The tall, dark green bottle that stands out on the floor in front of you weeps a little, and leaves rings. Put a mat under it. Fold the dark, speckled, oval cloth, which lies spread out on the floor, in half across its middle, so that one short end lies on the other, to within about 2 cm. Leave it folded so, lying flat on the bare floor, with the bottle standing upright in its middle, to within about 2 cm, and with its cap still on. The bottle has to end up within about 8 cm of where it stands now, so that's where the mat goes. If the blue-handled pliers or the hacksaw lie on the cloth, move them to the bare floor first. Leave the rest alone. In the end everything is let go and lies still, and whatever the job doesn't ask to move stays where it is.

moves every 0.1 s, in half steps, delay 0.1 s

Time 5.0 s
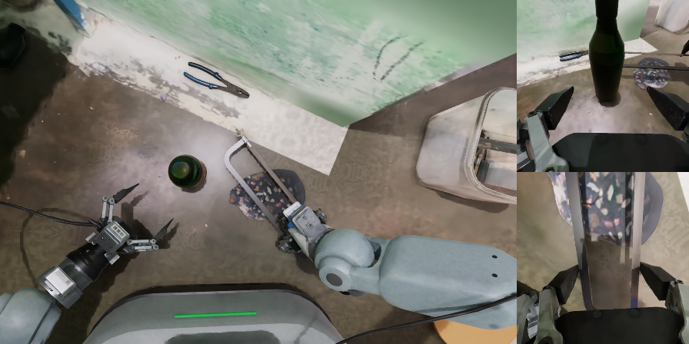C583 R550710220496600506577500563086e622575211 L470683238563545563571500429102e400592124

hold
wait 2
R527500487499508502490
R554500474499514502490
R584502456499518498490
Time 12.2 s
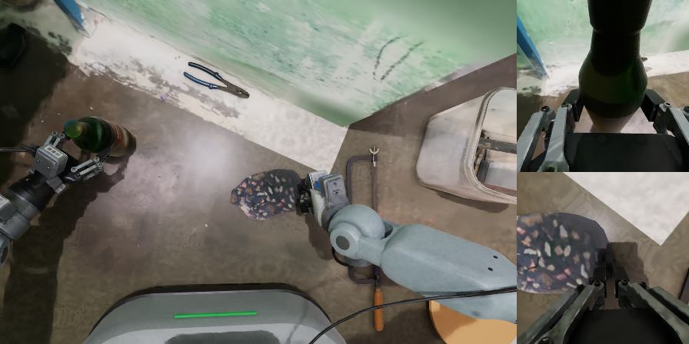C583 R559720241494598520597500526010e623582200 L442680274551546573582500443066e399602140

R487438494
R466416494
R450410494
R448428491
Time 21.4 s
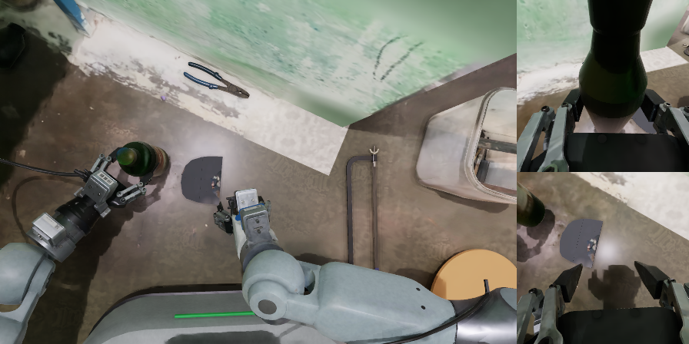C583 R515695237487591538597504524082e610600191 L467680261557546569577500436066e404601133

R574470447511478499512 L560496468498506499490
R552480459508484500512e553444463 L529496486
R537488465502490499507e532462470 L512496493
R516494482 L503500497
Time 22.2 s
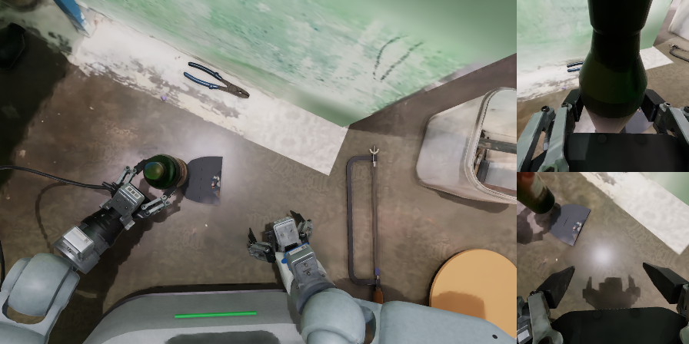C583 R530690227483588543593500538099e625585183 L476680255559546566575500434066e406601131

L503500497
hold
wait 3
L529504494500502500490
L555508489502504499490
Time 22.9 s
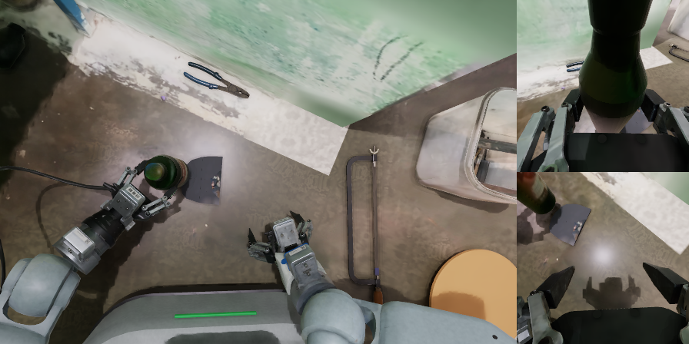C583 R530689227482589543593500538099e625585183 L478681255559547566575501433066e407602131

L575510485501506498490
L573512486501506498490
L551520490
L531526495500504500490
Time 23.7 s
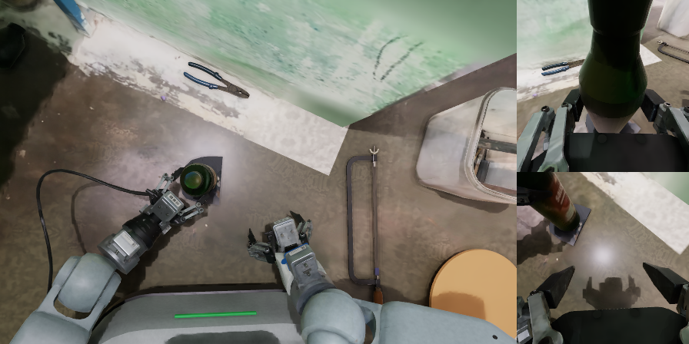C583 R530689227482589543593500538099e625585183 L494687251563545563571500430066e414607133

L496506499500500500537
L495506496500500500537
L493512494498500501532
L491520489495500503513
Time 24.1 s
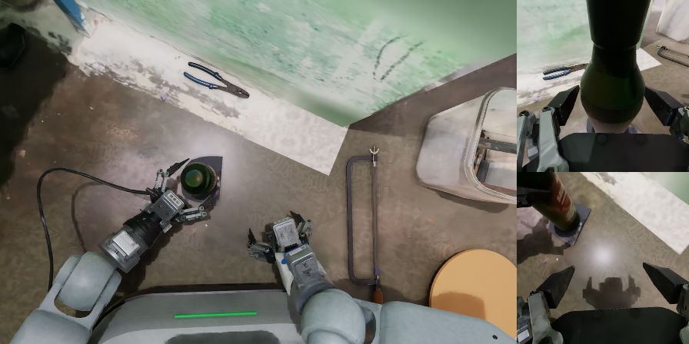C583 R530689227482589543593500538099e625585183 L494685252563543564571501430094e414607133

L473512471495500503500
L457502454495500503500
L440498434494500505500
L432490426494500505500
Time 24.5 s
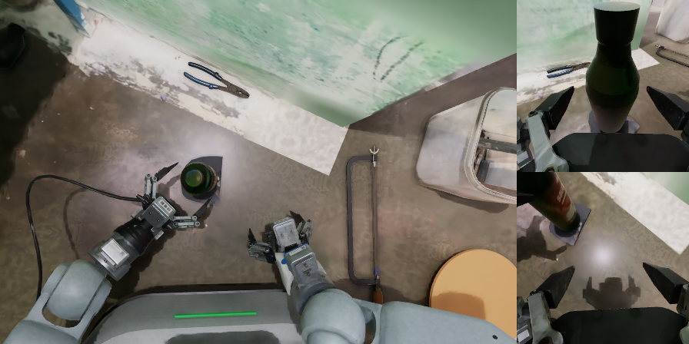C583 R530689227482589543593500538099e625585183 L489683248563542565571501430101e410603130

L432490426495500503500
L437492431
L450500444494500505500
L463506456494500505500
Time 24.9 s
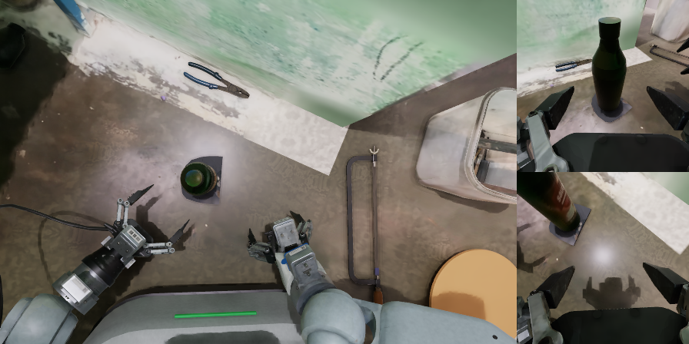C583 R530689227482589543593500538099e625585183 L478677237563542565571501430101e402591122

L478510475495500503500
L486520483493500502500
L491520489495500503500
L489522488494500505500
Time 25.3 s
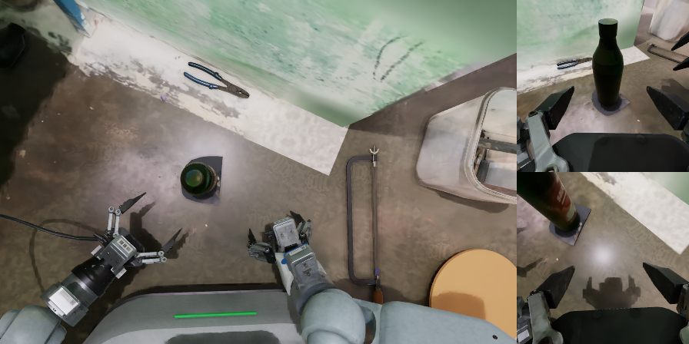C583 R530689227482589543593500538099e625585183 L476675234563543565571501430101e400588120

L489522488494500505500
L491520489
L493516489
L496510493
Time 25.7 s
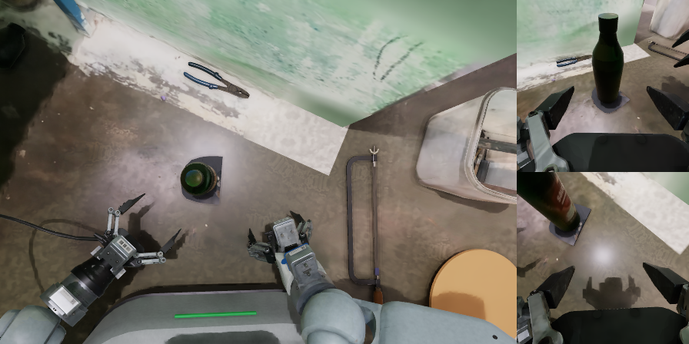C583 R530689227482589543593500538099e625585183 L475677233563544564571501430101e400587120

L497506497
hold
hold
hold
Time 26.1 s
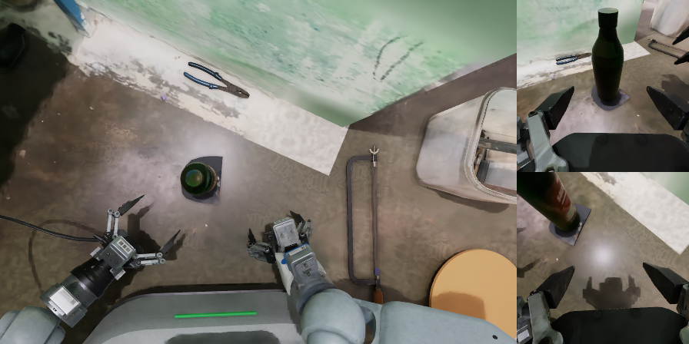C583 R530689227482589543593500538099e625585183 L474678232563545564571500430101e400587120

hold
hold
hold
hold
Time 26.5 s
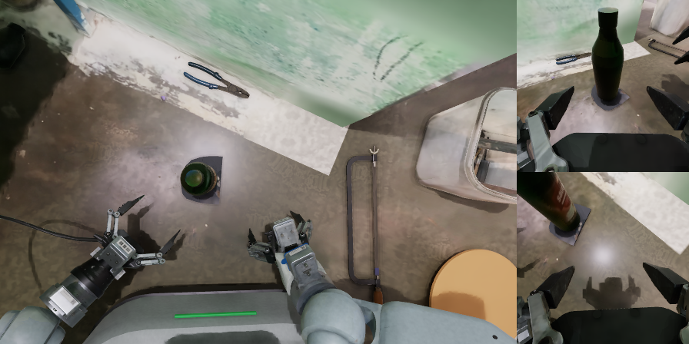C583 R530689227482589543593500538099e625585183 L474678232563545564571500430101e400587120

hold
hold
hold
hold
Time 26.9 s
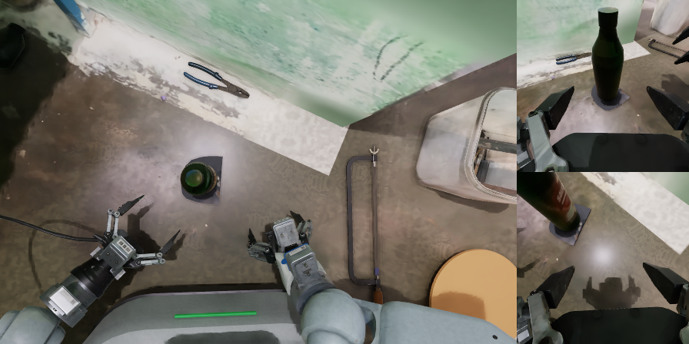C583 R530689227482589543593500538099e625585183 L474678232563545564571500430101e400587120

hold
hold
hold
hold
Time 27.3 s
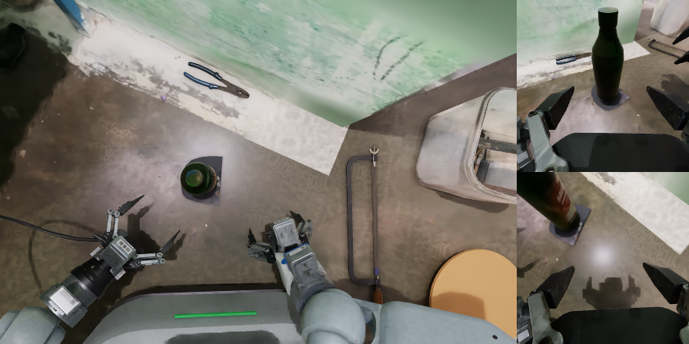C583 R530689227482589543593500538099e625585183 L474678232563545564571500430101e400587120

done
